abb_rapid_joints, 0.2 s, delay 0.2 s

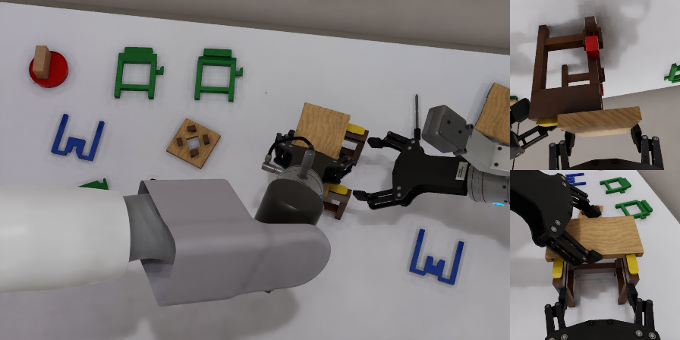R joints 80 41 -109 -64 67 -9 50, 530 -68 102, 13 85 -50, 99 -15 0, 72. L joints -103 21 119 -98 46 -6 -48, 538 9 129, 68 -11 -73, 20 98 4, 67. Camera 188 36 993, 33 5 -94, 16 -99 0
T_ROB_R: MoveAbsJ [79.7,41.5,-108.8,-64.4,67.5,-8.6,50.5], vmax, fine, tool0;
T_ROB_R: g_MoveTo 72.4;
T_ROB_L: MoveAbsJ [-102.9,20.8,118.9,-98.4,46.0,-6.3,-48.2], vmax, fine, tool0;
T_ROB_L: g_MoveTo 66.5;

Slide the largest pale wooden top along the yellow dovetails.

T_ROB_R: MoveAbsJ [79.7,41.4,-108.8,-64.4,67.5,-8.6,50.5], vmax, fine, tool0;
T_ROB_L: MoveAbsJ [-102.4,18.7,118.1,-97.5,45.1,-5.9,-49.2], vmax, fine, tool0;
T_ROB_L: g_MoveTo 24.4;
